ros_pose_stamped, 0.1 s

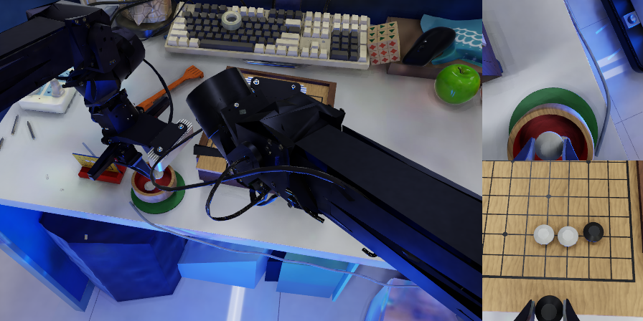R 409 -15 138, 59 -1 -81, -5 -100 -2, 18. L 412 155 73, -17 -37 -91, -91 42 0, 18. Camera 75 -28 605, 57 8 -82, 13 -99 0
right_pose: {position: {x: 0.4088, y: -0.0154, z: 0.1379}, orientation: {x: -0.950, y: 0.028, z: -0.311, w: 0.003}}
right_gripper: {position: 0.0176}
left_pose: {position: {x: 0.4122, y: 0.1550, z: 0.0728}, orientation: {x: 0.529, y: -0.823, z: 0.113, w: 0.173}}
left_gripper: {position: 0.0177}

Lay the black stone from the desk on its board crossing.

right_pose: {position: {x: 0.4260, y: -0.0351, z: 0.1330}, orientation: {x: -0.950, y: 0.077, z: -0.302, w: -0.023}}
right_gripper: {position: 0.0000}
left_gripper: {position: 0.0000}
